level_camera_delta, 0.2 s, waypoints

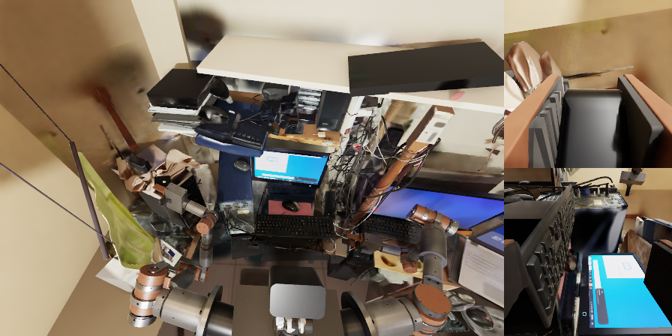R 479 1109 425, -96 -1 26, 1 -100 0, 66. L -445 806 544, -90 -19 39, 23 -97 6, 27. Camera 1183, -1 77 64, 100 2 0

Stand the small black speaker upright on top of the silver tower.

R500500500500500500501 L548485504492500532493
